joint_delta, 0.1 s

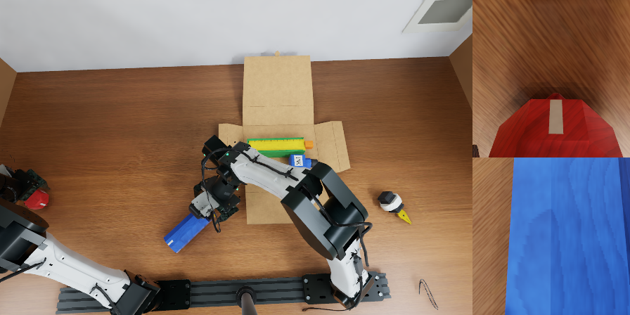R joints 42 123 81 -47 -44 -90, 207 102 41, -46 52 -72, 74 68 1, 78. L joints 52 134 110 -67 0 0, 270 602 34, -1 -2 -100, 80 -60 0, 77. Camera 68 20 797, 37 -1 -93, -4 -100 -1

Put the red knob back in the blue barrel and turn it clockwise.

R511521494523479516501 L501504488514505509501
